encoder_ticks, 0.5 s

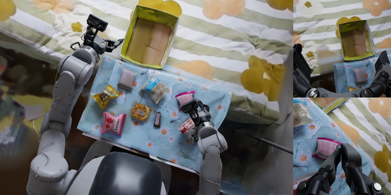R joints -92 -62 86 -121 -75 -31 49, 430 -187 187, 67 41 -62, 68 -67 31, 0. L joints 55 -71 -86 -112 66 5 -80, 560 256 379, 81 -11 -57, -14 -99 -1, 121. Camera 285 -3 1450, 7 3 -100, 32 -95 0
1007,1341,3030,672,1193,1700,2602,0,2668,1244,1070,770,2803,2105,1140,121

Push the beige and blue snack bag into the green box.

1069,1421,2946,721,1128,1556,2507,0,2668,1244,1070,770,2803,2105,1140,121
